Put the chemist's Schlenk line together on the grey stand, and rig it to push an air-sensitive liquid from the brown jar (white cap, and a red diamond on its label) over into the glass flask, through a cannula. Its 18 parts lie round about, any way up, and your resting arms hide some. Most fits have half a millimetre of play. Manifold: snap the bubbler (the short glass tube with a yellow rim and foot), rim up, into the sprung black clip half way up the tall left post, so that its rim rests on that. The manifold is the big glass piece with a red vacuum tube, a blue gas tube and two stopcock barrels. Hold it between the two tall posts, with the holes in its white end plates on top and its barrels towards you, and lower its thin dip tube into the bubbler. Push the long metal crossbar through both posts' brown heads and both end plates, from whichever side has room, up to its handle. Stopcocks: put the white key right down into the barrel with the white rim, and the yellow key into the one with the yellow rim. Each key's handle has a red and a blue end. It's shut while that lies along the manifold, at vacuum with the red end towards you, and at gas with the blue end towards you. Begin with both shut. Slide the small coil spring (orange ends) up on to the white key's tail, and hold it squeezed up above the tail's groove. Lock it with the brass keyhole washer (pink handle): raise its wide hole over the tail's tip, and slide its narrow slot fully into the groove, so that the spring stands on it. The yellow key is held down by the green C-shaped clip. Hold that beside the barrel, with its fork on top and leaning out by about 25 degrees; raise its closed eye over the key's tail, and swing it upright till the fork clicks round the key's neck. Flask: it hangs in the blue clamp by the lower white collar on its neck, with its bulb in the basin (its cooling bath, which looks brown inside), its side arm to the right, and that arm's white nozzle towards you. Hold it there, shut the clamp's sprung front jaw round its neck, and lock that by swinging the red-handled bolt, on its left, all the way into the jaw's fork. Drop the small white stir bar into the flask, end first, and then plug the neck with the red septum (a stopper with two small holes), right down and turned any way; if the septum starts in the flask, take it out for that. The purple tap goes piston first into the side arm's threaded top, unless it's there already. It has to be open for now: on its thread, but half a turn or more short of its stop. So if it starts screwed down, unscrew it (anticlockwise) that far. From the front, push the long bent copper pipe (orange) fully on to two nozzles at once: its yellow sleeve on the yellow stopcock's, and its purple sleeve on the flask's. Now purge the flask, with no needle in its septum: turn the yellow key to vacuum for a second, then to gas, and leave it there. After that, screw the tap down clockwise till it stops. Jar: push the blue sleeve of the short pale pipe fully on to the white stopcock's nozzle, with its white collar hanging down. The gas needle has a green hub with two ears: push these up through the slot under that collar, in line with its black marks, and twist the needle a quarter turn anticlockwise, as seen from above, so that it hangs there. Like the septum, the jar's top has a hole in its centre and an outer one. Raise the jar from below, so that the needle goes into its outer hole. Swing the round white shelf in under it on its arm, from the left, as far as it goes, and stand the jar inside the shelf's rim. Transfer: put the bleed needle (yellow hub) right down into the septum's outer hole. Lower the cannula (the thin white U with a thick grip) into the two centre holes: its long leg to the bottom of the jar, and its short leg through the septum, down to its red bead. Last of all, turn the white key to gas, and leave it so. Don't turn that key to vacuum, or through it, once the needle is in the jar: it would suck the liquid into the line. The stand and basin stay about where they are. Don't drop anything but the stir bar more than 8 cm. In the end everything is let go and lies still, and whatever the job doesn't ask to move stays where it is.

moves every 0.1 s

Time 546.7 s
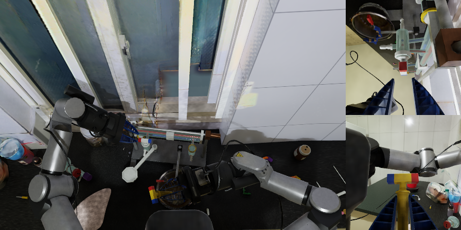C563 R484726295406485469469494595016e604715282 L462750355571570492512499599027e403717299

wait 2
L501495499502502499500e499498500
L505481495508507498500e495491498
L510463487516515497500e490483496
L515450476522522496500e487476493
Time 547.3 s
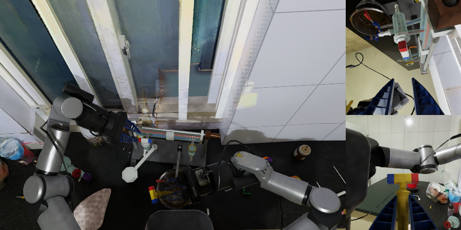C563 R485726295406485469469494595016e604715282 L464742352572569492523487596027e401714298

L517445463525526496500e483471489
L517447449526529496500e481468485
L514454437524532497500e480467482
L510465429521532498500e482469480
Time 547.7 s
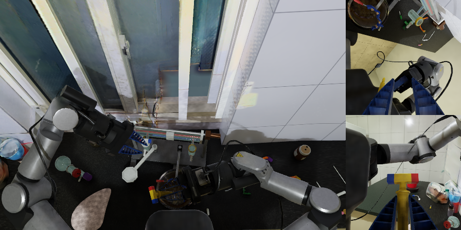C563 R485726295406485469469494595016e604715282 L472720332571569486558453567027e394702292

L506475428518530498500e482472478
L502485431514527499500e484476478
L499492440509522499500e487481480
L498497453506516499500e490487484
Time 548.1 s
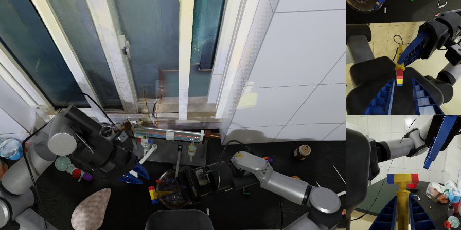C563 R485726295406485469469494595016e604715282 L475712303565571474576441528027e388692283

L498500473503509500500e494492490
L499501490501503501500e498496496
hold
hold
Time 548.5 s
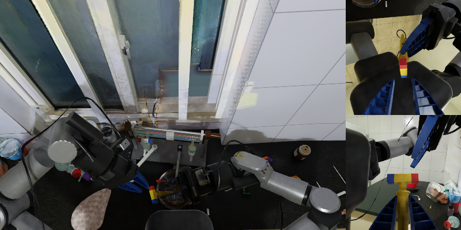C563 R485726295406485469469494595016e604715282 L475712296563572471578441521027e386690281

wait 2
L509510497e501502502
L524527491e503507506
L526531487e504509508
L513517490e502505505
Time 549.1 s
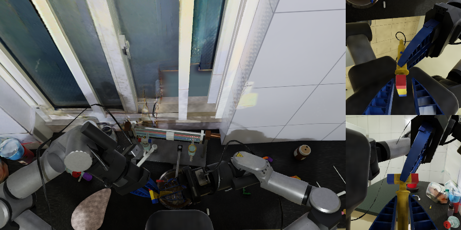C563 R485726295406485469469494595016e604715282 L482720294563572471578440521027e387692282

L502504496
hold
hold
hold
L500500500500500500473
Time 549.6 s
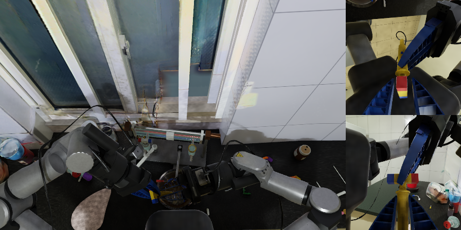C563 R485726295406485469469494595016e604715282 L483721293563572471578441521020e387692282

L500500500500500500473
L500500500500500500486
L501500500500500500488
L500500500500500500488
L500500500500500500488
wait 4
R500500500500500500515
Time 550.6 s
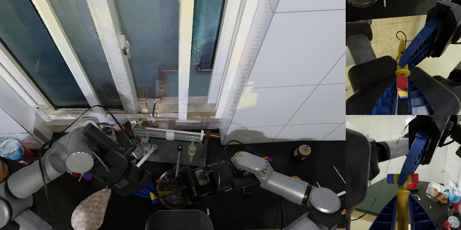C563 R485726295406485469469494595017e604715282 L483721293563572471578441521013e387692282

R500500500500500500515
R500500500500500500512
hold
hold
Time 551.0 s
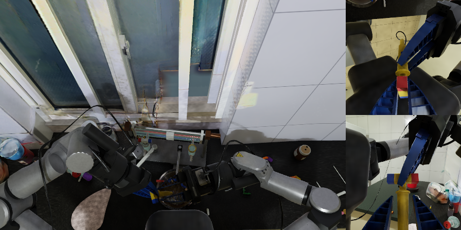C563 R485726295406485469469494595030e604715282 L483721293563572471578441521013e387692282

hold
R508502503e502499498
R528505509e506496492
R543508514e509493486
R537508513e508494489
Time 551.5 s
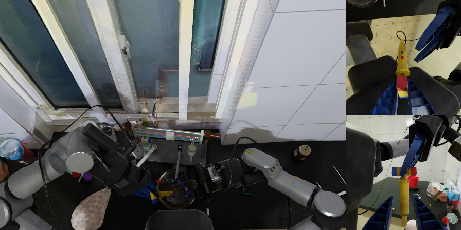C563 R494728298407485468468494595030e606714279 L483721293563572471578441521013e387692282

R518504507e503498495
R505502502
hold
hold
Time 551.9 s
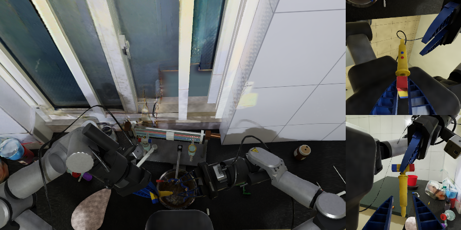C563 R498729300406485469469494595030e607713278 L483721293563572471578441521013e387692282

hold
L494503509493493504490e501500501
L481509524480481511490e501500501
L477510527478479512490e501499501
L488506515489489506490e500499500
